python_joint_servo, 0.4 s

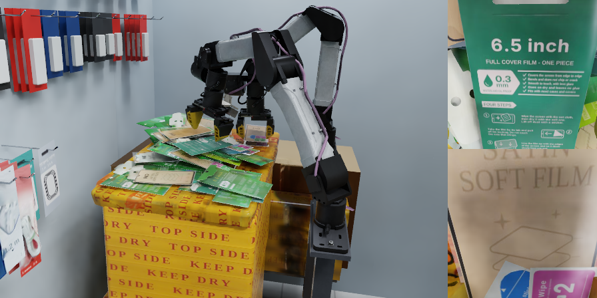R joints -2 88 47 -50 -1 83, 227 -236 21, -3 1 -100, -100 -9 3, 70. L joints -44 130 117 -70 -8 78, 356 -79 85, 19 1 -98, -83 53 -15, 94. Camera 76 1036 513, 18 -90 -39, -98 -20 0
right.servo_j([-0.038, 1.538, 0.812, -0.877, -0.010, 1.449])
right.gripper.move(0.070)
left.servo_j([-0.772, 2.267, 2.041, -1.219, -0.145, 1.368])
left.gripper.move(0.094)

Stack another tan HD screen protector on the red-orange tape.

right.servo_j([-0.042, 1.551, 0.807, -0.891, 0.007, 1.454])
right.gripper.move(0.065)
left.servo_j([-0.783, 2.298, 2.056, -1.222, -0.148, 1.375])
